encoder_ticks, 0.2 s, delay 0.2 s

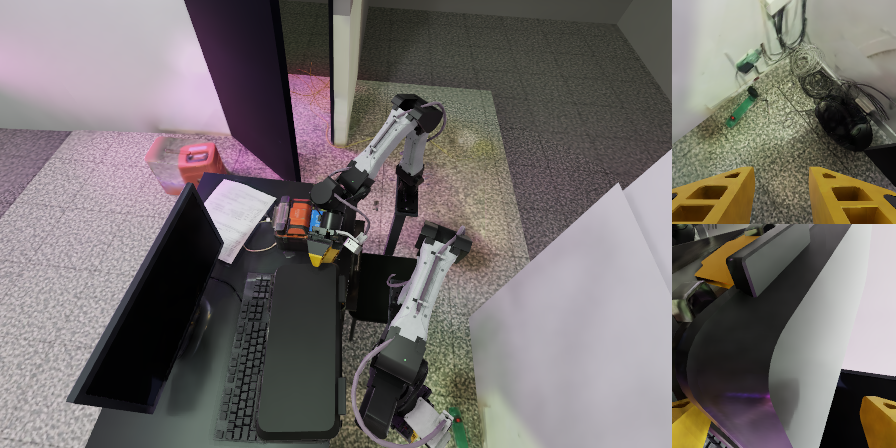R joints 48 96 58 8 -31 -98, 245 177 180, 10 91 -41, 19 39 90, 74. L joints 72 74 61 -59 -37 -65, -16 512 180, -51 41 -76, 61 79 2, 26. Camera 154 534 985, 7 -51 -86, -99 -14 0
2595,3135,2710,2143,1690,931,74,2871,2895,2740,1377,1627,1313,26

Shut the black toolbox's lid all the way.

2573,3050,2689,2046,1679,860,75,2871,2895,2740,1377,1627,1313,26
